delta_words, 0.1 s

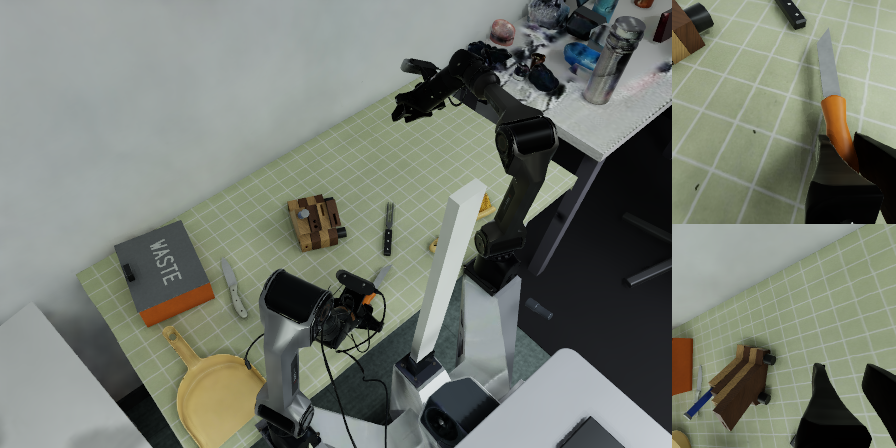R 162 915 1034, -54 82 20, 81 45 38, 33. L 62 1120 620, 36 70 61, 87 0 -50, 22. Camera 1147, 0 79 61, 100 0 0

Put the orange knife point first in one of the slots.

R tipaway 0 open 1 L left 9 up 40 away 17 ccw 7 tipright 5 close 11
